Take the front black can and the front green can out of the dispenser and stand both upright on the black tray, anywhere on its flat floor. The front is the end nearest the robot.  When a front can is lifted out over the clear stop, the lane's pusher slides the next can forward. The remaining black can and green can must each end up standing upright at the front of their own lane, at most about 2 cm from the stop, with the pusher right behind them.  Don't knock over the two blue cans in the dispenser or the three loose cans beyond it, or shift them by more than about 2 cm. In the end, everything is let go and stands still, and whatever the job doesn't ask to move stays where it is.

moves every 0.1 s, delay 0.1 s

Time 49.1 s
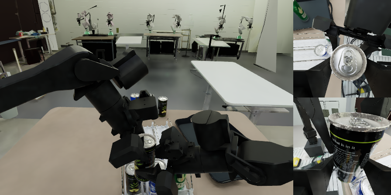C527 R497586325410538522524501597048 L502576325552585500504497400048

hold
hold
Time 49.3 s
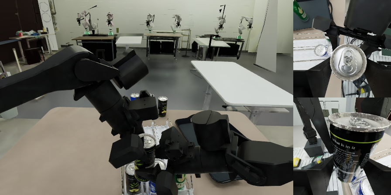C527 R497586324410537522524501597048 L502576325552585500504497400048

hold
hold
L500500500500499500514
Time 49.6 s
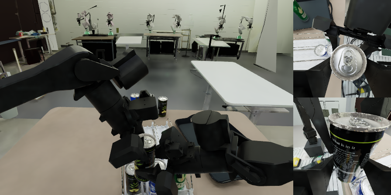C527 R497586324410537522524501597048 L502576325552585500504497400048

L500500500500499500514
L500500499500500500514
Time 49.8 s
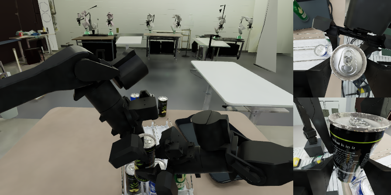C527 R498586325410538522524501597048 L502575325552585500504498400062

hold
hold
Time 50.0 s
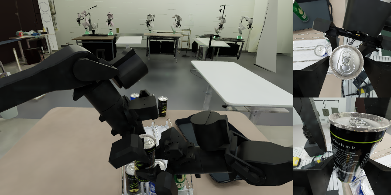C527 R498586325410538522524501597048 L502575325552585500504498400062

hold
hold
